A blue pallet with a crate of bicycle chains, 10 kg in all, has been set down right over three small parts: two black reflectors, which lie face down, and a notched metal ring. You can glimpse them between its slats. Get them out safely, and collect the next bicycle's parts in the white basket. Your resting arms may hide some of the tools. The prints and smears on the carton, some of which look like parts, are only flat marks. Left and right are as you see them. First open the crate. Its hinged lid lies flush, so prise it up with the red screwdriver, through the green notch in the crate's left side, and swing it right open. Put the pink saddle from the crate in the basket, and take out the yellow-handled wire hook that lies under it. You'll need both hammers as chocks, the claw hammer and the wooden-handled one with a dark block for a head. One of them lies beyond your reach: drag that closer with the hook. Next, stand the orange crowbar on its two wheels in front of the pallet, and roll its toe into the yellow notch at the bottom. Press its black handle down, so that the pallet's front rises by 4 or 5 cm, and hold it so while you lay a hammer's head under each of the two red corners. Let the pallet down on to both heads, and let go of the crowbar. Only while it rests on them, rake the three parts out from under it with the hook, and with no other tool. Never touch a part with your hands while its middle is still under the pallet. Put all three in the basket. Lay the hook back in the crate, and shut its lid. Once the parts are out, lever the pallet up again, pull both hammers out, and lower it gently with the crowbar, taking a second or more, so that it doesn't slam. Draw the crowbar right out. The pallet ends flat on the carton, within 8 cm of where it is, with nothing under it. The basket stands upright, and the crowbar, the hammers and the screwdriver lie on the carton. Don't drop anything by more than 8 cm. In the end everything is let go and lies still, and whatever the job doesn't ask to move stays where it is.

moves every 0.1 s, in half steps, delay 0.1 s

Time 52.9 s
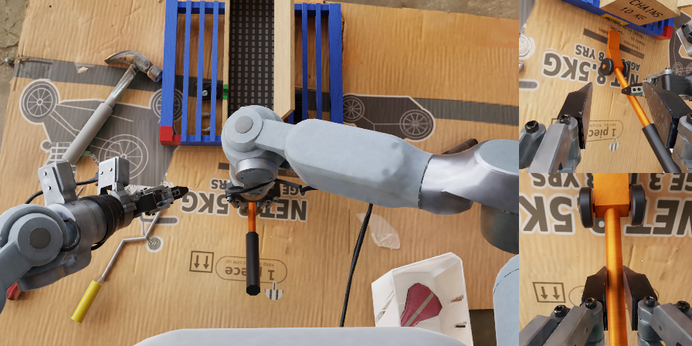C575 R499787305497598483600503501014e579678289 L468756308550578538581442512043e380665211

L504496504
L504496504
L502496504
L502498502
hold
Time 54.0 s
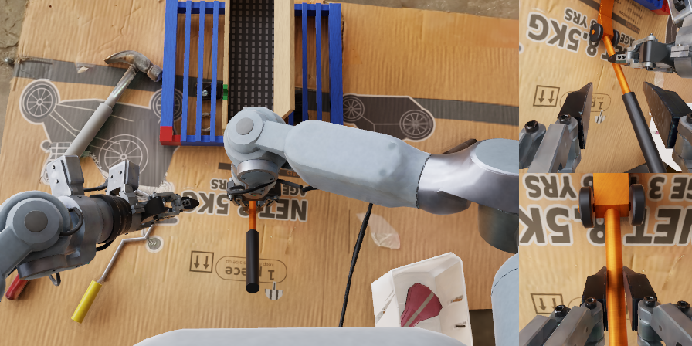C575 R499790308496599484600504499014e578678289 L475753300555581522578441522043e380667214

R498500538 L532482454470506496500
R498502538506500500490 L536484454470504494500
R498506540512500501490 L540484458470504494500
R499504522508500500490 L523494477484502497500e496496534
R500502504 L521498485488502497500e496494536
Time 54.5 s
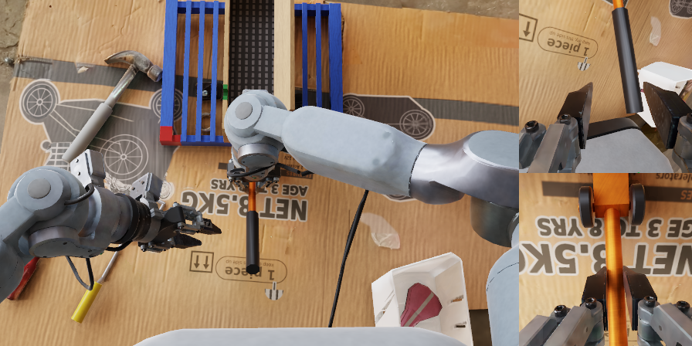C575 R499790317496599489600504500014e576677291 L485749288560580498575445535043e381668224

Re497488510 L519502473480504499500
Re497486512 L527500477480502497500
L514500491490500497500
L512504495492502500500e503502522
L514508495490502499500e505504528
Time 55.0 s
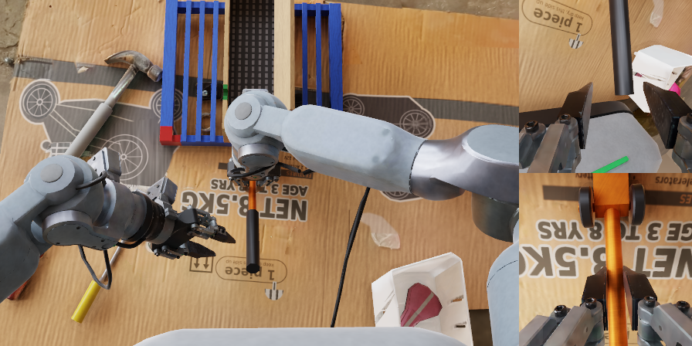C575 R499790317496599489600504500014e576676292 L489749283561578487575448541043e382670229

L514508499490502499500
L510508497492500500500
L512508499492500498500
L512508497492500500500
L510508499492500500500
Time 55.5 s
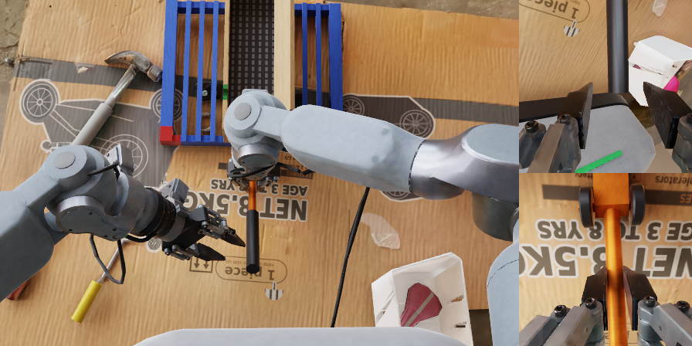C575 R499790317496599489600504500014e576675292 L493750282562576480575451545043e384672234

L508504498e501498518
Re500490508 L502504500e497492514
Re500490508 L496502500
L496502500
hold
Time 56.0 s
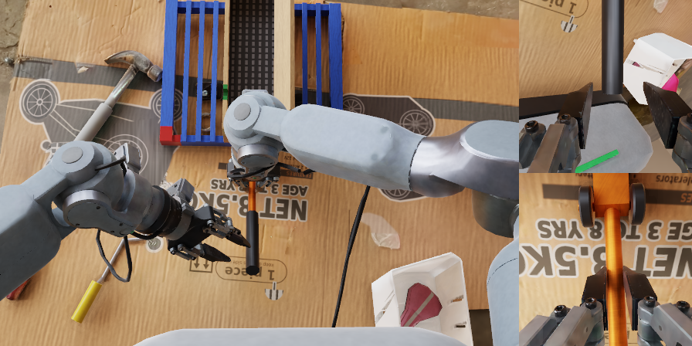C575 R499791317496599489600504500014e576674293 L495751282562575478575451545043e385673237

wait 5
L510514497
L516524493
L521526487502500500500
L513516489
L513512489
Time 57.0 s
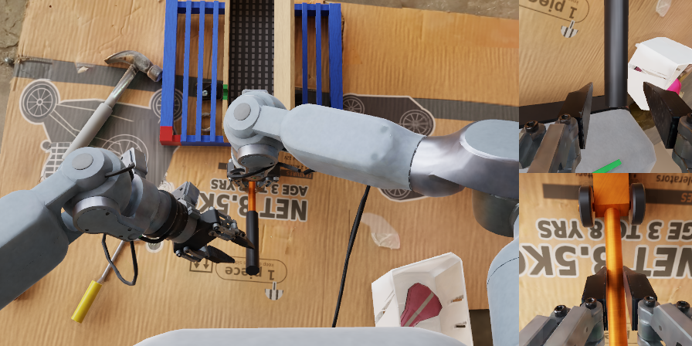C575 R499791317496599489600504500014e575674293 L497755282562576480575451545043e386675236

L512512493
L512514491e500498508
L510514493e498496508
L506514496502500500500
L508514496
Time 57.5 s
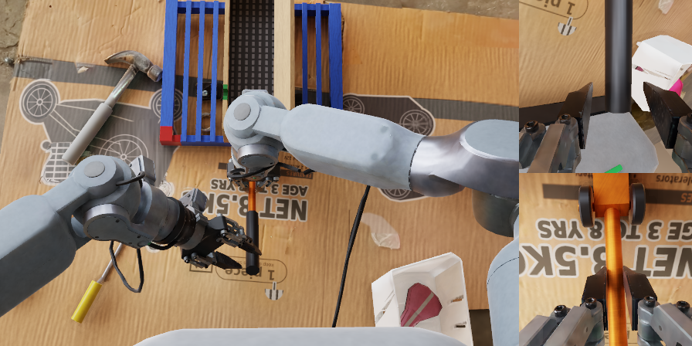C575 R499791317496599489600504500014e575674293 L499758281562576480575451545043e387676237

L508510492
L506506492500500500460
L502504496500500500460
L504500496500500500470
L502500494500502500479
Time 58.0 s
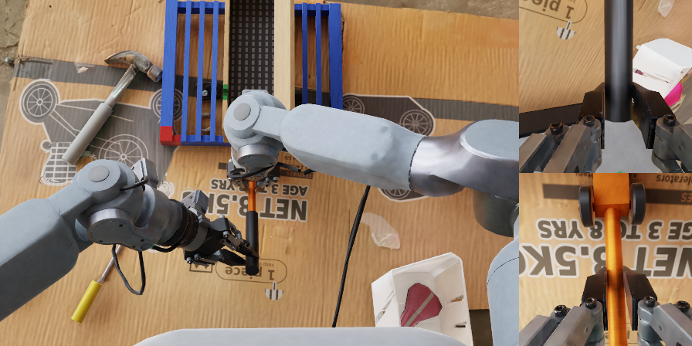C575 R499791317496599489600504500014e575674293 L500759280562576481574450545022e388676237

L502502494500502500479
L502502494500500500479
L502500494
L500500494e498496506
L500502496e498494508
L500500496
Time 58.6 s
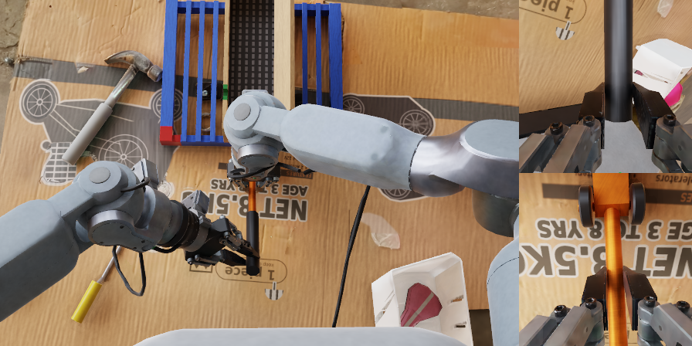C575 R499791317496599489600504500014e575674293 L500759280562576481574450545022e388676237

L500500496
L500500496
L500500496
L500500496
R498500500500500500523 L500500496
R498500500500500500523 L500500496
R500500500500500500520 L500500496
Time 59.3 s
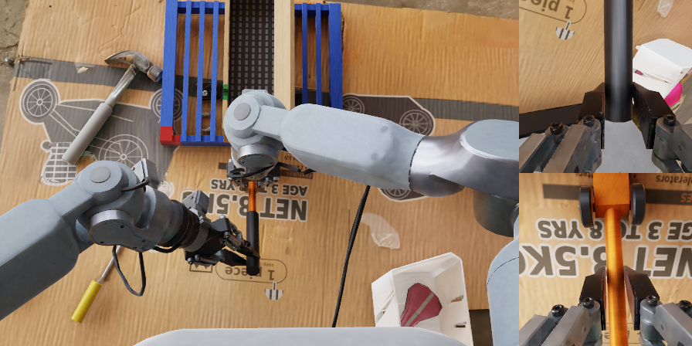C575 R499790317496599489600504500024e575674293 L501759280562576481574450545022e387676237

R502502498500500500506 L500500496
L500500496
L500500496
L500500496
L500500496
R512472501504498498506 L500500496
R520444501506496498506 L500500496
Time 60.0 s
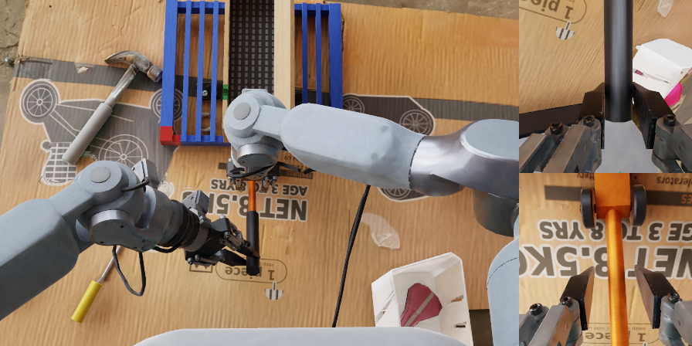C575 R499790317496599490600504500037e576674293 L501759280562576481574450545022e387676237

R522428503506494498505 L500500496
R510450503504496500500 L500500496
R522460501508492500500 L500500496
R544458500514488497500 L500500496e493490514
R534468500510492497500 L500500496e493488516
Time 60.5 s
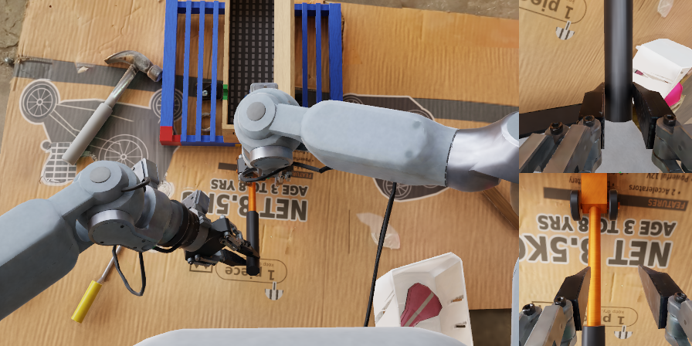C575 R506777318498600496600502505042e586668294 L501759280562576481574450545022e387676238

R530472494508492498500 L498500496
R550470497510488497500 L498500496
R568470497512488497500 L495510490500502502490
R564474495510486501500 L491520482
R564480493506488502500 L489528475500502504490
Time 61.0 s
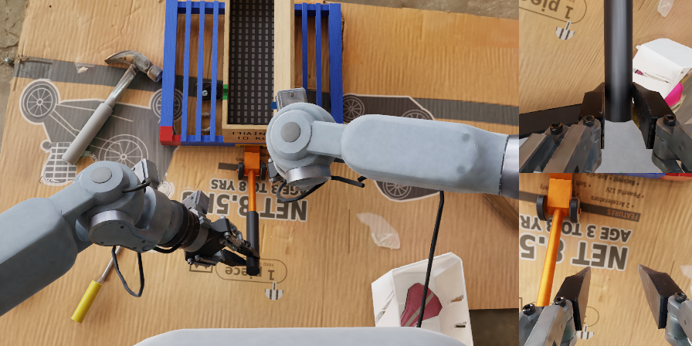C575 R521770317500600507599498515042e601661291 L501759280563576482574449544022e386674239

R568484495506488502500 L485536471500504506490
R566490497504488504500 L484542467504504508490e492490498
R568496495502490504500 L482546463506502508490e488488493
R570502500500490506500 L480550463510502507490
R570506500500490506500 L480554463512502507490
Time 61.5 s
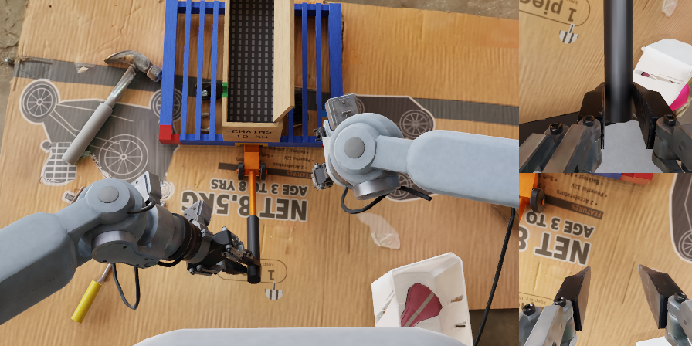C575 R536768317496599510597501524042e616654283 L501763277562577486575447540022e386674237

R574510504502492506500 L478560461516500507490
R570512502500492506500 L478564461518500507490
R574514502500492504500e537458474 L476568463518500507490
R574514508504492504500e531458478 L476570465520500505490
R578514510506490502500 L476572467520500505490
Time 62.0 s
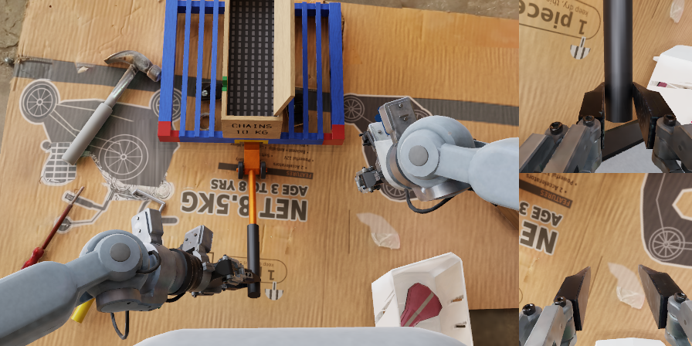C575 R555771318488599511594508534042e628645273 L501775272562578502575440527022e385674230

R578514508506490502500 L474574469518500507490
R574514508506490502500 L473576473518502507490
R576514508508492500500 L473578475518502507490
R576512510510492501500e519472479 L473578479518500507490
R576512508510490499500e517472479 L473578481518500507490
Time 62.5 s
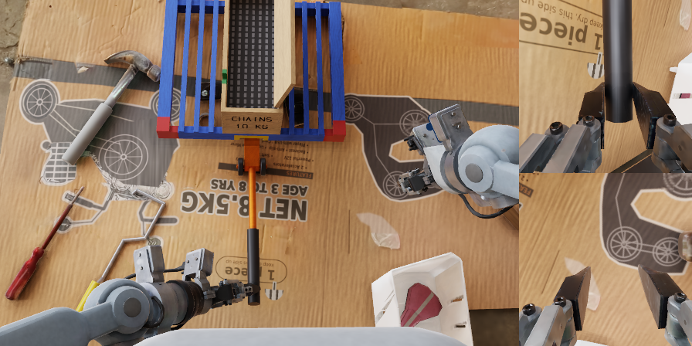C575 R573775320484597517590507544042e635639265 L501787270563576519575435514022e387677224

R580512510510488497500 L473558481510500509490
R576512508508490498500 L473538481500500508490
R578514510508490498500 L473526481496502508490
R575514512510490501500 L473526481496502508490
R578518510508490500500 L473526481496502508490
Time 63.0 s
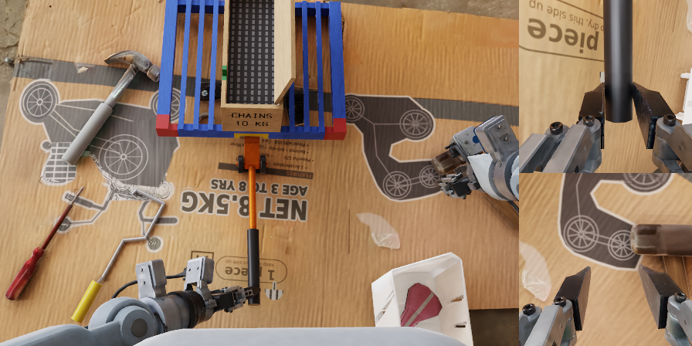C575 R588777322482596523584503554042e638635260 L501791270562575523575434510022e389679223

R578522506506490498500 L473526481496502508490
R550516503 L473526481496502508490
R540520502502496498500 L473526481496502508490
R534524506502494502500 L473526481496502508490
R544528502502494500500 L473526481496502508490
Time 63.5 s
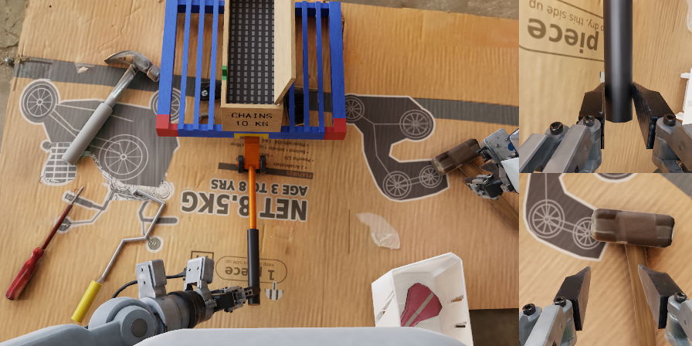C575 R602782324479594526580501560042e639635258 L501791270562575523575434510022e389679223

R530518502 L473526481496502508490
R514520501 L473526481496502508490
R502522504 L473526481496502508490
R504522502500498500500e494520504 L473526481496502508490
R506520502e496518500 L473526481496502508490
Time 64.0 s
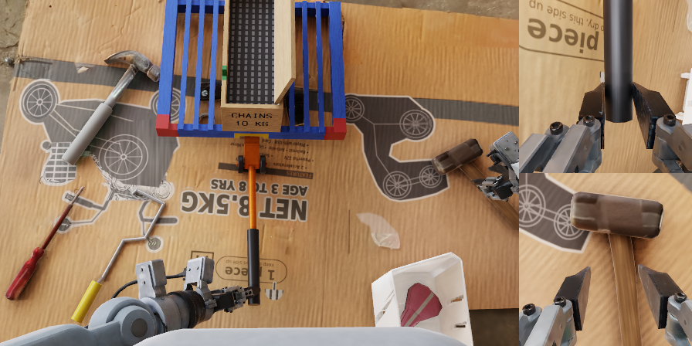C575 R606786325479594526579500562042e638638260 L501791270562575523575434510022e389679223

R506518502 L473526481496502508490
R502516504 L473526481496502508490
R502516502500498500500 L473526481496502508490
R502514504 L473526481496502508490
R502508502 L473526481496502508490
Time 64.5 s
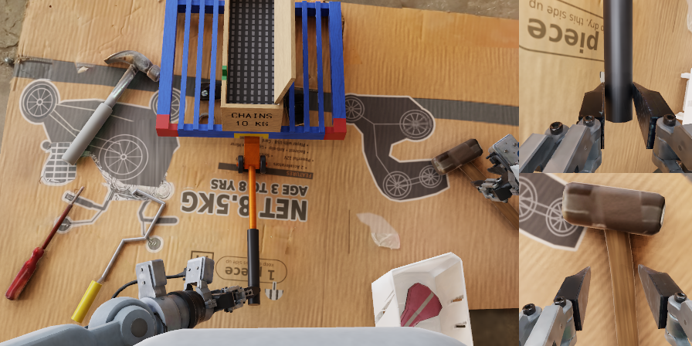C575 R607790325478594526578500563042e637641261 L501791270562575523575434510022e389679223

L473526481496502508490
L473526481496502508490
L473526481496502508490
L473526481496502508490
L473526481496502508490
L473526481496502508490
L473526481496502508490
R498516506500498500500 L473526481496502508490
R495526510500496500500 L473526481496502508490
R496528508500494500500 L473526481496502508490
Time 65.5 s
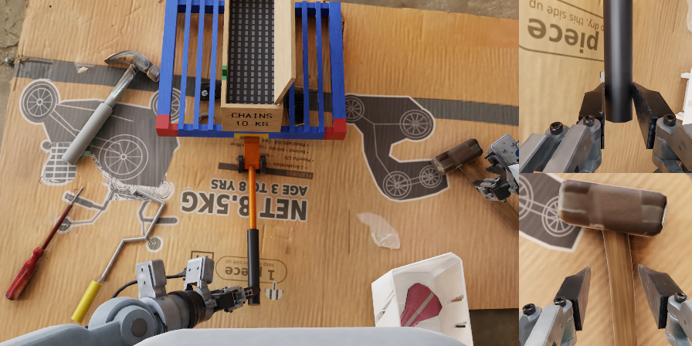C575 R607793326478594526577500564042e635643263 L501791270562575523575434510022e389679223

R504516504 L473526481496502508490
R504514502 L473526481496502508490
R502514504500498500500 L473526481496502508490
R498516504 L473526481496502508490
R502514504500498500500 L473526481496502508490
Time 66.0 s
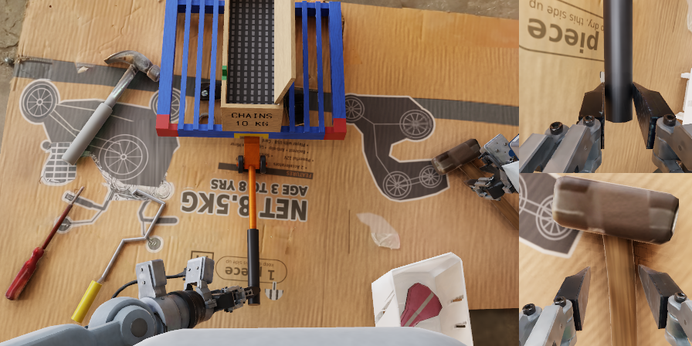C575 R606797327477594525575501566042e633646266 L501791270562575523575434510022e389679223

R500514504 L473526481496502506490
R500514506502498500500 L473526481496502506490
R500510504 L473526481496502508490
R500500500 L473526481496502508490
R500500500 L473526481496502508490
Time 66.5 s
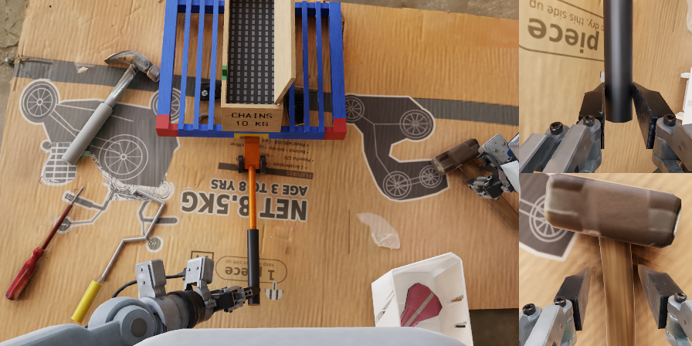C575 R606799328476594526575501566042e631648267 L501791270562575523575434510022e389679223

R502496500 L473526481496502508490
R502494498 L473526481496502508490
R504494498 L473526481496502508490
R502494502 L473526481496502508490
R502496502500500500460 L473526481496502508490
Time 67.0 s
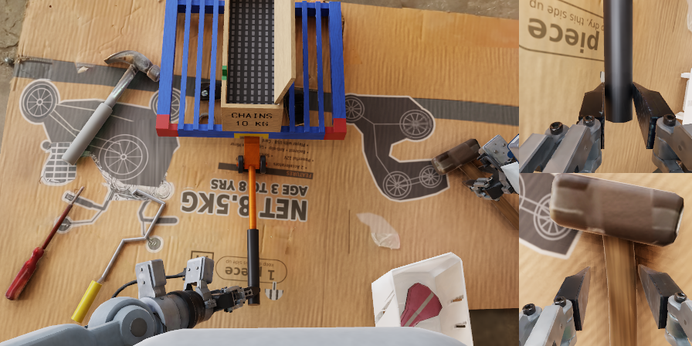C575 R606798328476594526574501567042e632647266 L501791270562575523575434510022e389679223

R504496502500502500460 L473526481496502508490
R504498500500500500470 L473526481496502508490
R500498500500500500477 L473526481496502508490
R500498500500500500477 L473526481496502508490
R502498500500500500477 L473526481496502508490
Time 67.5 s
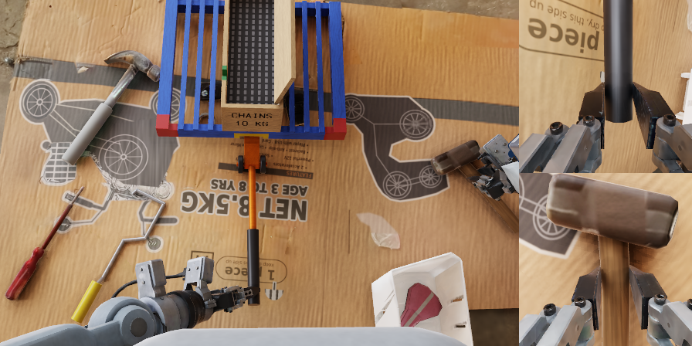C575 R606798328476594526574501567024e632647266 L501791270562575523575434510022e389679223

L473526481496502508490
L473526481496502508490
R502498504 L473526481496502508490
R502498504 L473526481496502508490
R502498504 L473526481496502508490
R500498504 L473526481496502508490
L473526481496502508490
L473526481496502508490
L473526481496502508490
L473526481496502508490
R492478502500492500490 L473526481496502508490
R484454503500484498490 L473526481496502508490
R465466510500474496490 L473526481496502508490
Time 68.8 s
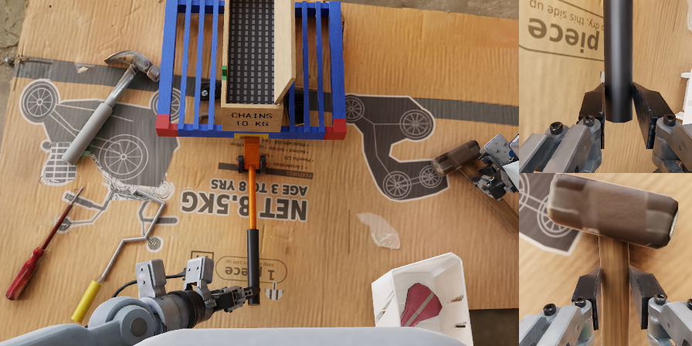C575 R606795327476594524572500570024e632646267 L501791270562575523575434510022e389679223

R449488513500466494490 L473526481496502508490
R439502511498464494490 L473526481496502508490
R443502513498464494490 L473526481496502508490
R449502513500464494490 L473526481496502508490
R451502516500464494490e476508529 L473526481496502508490
